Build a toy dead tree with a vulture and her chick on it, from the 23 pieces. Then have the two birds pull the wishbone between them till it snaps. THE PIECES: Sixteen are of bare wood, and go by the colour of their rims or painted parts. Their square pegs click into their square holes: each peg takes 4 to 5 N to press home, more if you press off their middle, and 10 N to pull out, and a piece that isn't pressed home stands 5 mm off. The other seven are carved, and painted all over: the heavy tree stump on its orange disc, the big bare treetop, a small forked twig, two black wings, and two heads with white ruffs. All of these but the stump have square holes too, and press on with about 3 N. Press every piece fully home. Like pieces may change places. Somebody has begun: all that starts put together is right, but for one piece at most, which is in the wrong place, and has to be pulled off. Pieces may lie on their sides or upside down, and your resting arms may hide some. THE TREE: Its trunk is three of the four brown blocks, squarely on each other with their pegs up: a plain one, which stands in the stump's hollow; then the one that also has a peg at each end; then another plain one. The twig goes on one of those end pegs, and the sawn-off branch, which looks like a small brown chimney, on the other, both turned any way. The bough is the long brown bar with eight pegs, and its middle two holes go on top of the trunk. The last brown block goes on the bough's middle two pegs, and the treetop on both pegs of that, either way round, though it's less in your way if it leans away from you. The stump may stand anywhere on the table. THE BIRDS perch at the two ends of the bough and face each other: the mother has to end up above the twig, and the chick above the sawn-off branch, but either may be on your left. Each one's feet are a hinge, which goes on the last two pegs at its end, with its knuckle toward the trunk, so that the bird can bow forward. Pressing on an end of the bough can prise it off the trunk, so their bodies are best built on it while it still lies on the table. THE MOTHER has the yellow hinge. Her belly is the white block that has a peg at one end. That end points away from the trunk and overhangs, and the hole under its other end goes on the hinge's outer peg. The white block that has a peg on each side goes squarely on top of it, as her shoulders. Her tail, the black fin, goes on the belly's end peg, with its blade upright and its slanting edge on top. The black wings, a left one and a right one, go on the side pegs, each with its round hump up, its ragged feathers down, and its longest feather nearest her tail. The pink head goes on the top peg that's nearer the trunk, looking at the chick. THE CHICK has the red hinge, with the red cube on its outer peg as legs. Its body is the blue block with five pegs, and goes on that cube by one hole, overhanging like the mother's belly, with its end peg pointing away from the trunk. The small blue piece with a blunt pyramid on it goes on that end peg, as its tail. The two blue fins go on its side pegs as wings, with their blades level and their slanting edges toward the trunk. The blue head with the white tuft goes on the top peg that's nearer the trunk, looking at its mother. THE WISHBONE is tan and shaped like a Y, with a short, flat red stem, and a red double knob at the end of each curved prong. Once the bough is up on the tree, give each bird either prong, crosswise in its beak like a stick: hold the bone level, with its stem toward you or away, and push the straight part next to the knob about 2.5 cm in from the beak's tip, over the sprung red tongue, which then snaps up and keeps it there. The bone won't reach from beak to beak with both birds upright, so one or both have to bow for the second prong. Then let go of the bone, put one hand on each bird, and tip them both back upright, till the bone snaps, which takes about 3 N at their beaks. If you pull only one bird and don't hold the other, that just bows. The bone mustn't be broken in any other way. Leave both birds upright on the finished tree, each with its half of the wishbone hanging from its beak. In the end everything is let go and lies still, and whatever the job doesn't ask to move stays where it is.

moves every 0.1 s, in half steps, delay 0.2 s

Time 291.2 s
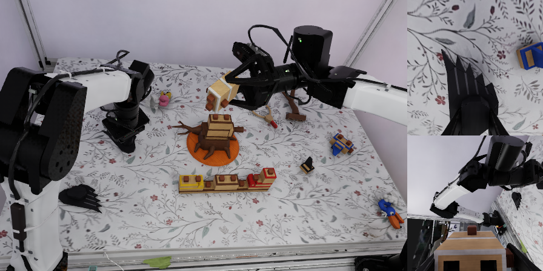C551 R521597362405516474509596527074 L466664377493598521575491565030

R543456414518470498490 L561440474513528465490
R546484404518466498490 L562438473515528465490
R545506401516464496490 L562436477517528464490
R546526398515462499490 L563432481520528463490
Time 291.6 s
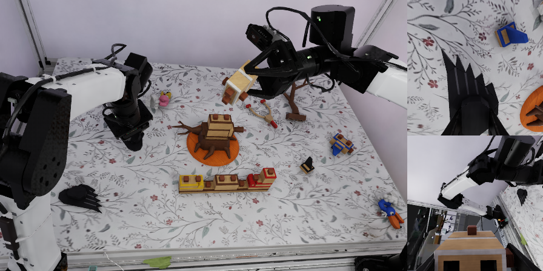C551 R526586355407519467505592538074 L472657374508597523579480558030

R546546400511462500490 L563432481520528463490
R546556400509462501490 L563434479521528465490
R542564406508462505490 L562432477521530465490
R539568415507464508490 L561432475523530464490
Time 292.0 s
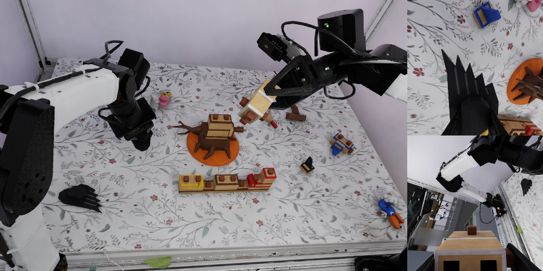C551 R533587343412522457499588548074 L478651370523594526581466548030

R538574422506468511490 L559430474523530464490
R530580431503472509490 L558428472524530466490
R524580438502474510490 L557426470526532465490
R517576447503476514490 L557428469526532465490
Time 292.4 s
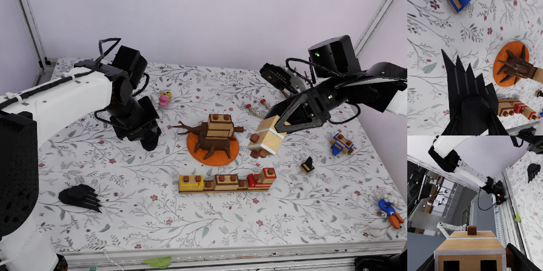C551 R539599333418524448491585552074 L484645367537588528581454537030

R480556463503478514490 L556424462527534463490
R448536474503480514490 L560420459529536462490
R436514483503482514490 L553426466526534467490
R423502492496486508490 L552424462528534466490
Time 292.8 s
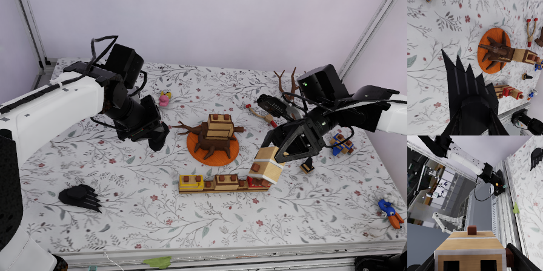C551 R541610328421524443485583554074 L489638362551581529578442524030

R416482503492492503490 L551424460528536466490
R421466510492494503490 L546430458526534467490
R426466508494496500490 L549420448529538464490
R431480504490498497490 L549414442532540460490
